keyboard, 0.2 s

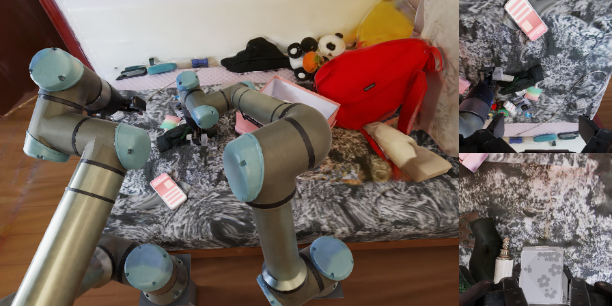R -152 880 678, 0 100 0, 0 0 -100, 47. L -316 558 532, -2 87 49, -100 0 -4, 88. Camera 980, -2 82 57, 100 3 0

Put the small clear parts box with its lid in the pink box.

R> d30 r29 w18 e8 x41
